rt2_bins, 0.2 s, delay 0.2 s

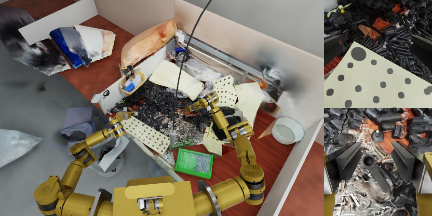R 659 -278 90, 44 13 -89, 26 -96 -1, 44. L 690 172 98, 66 -12 -74, -16 -99 2, 91. Camera -129 -39 1346, 55 -3 -83, -8 -100 -2

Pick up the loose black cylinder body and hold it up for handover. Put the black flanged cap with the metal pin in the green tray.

0 133 129 120 128 128 129 154 133 124 123 128 128 133 33
